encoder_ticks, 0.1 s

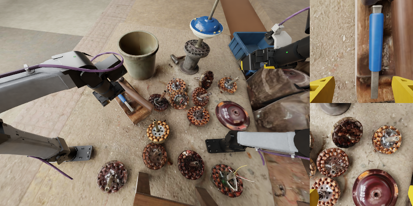R joints -12 78 98 -83 -5 -12, 277 -445 315, 46 -1 -89, 1 -100 1, 93. L joints -51 95 85 -71 -13 -88, 235 167 175, 26 3 -96, 60 -78 14, 60. Camera -33 -5 617, 45 -5 -89, -5 -100 3
1909,2933,3162,1100,1988,1911,93,1469,3129,3012,1236,1904,1043,60

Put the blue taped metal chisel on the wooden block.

1909,2933,3162,1100,1988,1911,93,1462,3086,2993,1206,1903,1031,60
